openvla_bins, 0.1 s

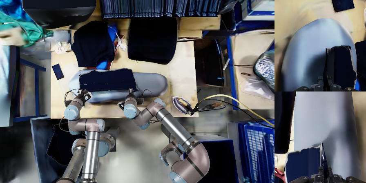R -44 9 1343, -1 -36 93, 1 93 36, 9. L -391 18 1338, -1 -36 93, -2 -93 -36, 9. Camera 1543, 0 -7 -100

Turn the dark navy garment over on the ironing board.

128 131 130 128 128 128 1 128 132 129 128 128 128 0
